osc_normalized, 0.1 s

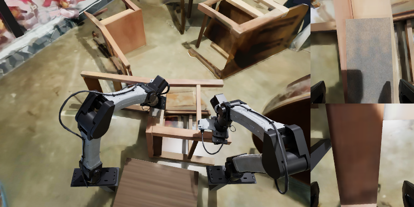R 180 -267 376, 0 0 -100, 99 -15 0, 90. L 360 32 397, 42 -10 -90, -23 -97 0, 79. Camera -176 20 1202, 55 1 -83, -1 -100 -2

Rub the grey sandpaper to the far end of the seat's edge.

[-0.001, 0.001, -0.042, 0.000, 0.000, 0.000, -0.62, 0.014, -0.015, -0.042, -0.004, 0.001, 0.004, -0.59]
